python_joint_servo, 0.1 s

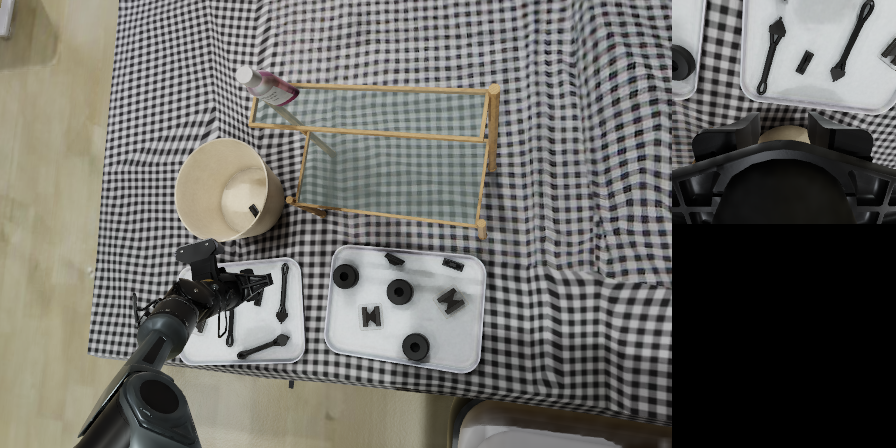R joints 16 59 -35 -5 -14 37, 340 -190 644, 96 29 -5, -22 83 51, 51. L joints 53 143 -76 0 18 35, 265 633 160, 14 14 -98, -32 94 9, 47. Camera 296 211 931, 11 31 -95, 8 -95 -30
right.servo_j([0.273, 1.023, -0.613, -0.085, -0.242, 0.641])
right.gripper.move(0.051)
left.servo_j([0.926, 2.496, -1.331, 0.003, 0.312, 0.608])
left.gripper.move(0.047)

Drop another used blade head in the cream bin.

right.servo_j([0.273, 0.988, -0.606, -0.091, -0.237, 0.645])
right.gripper.move(0.050)
left.servo_j([1.011, 2.475, -1.127, 0.068, 0.161, 0.858])
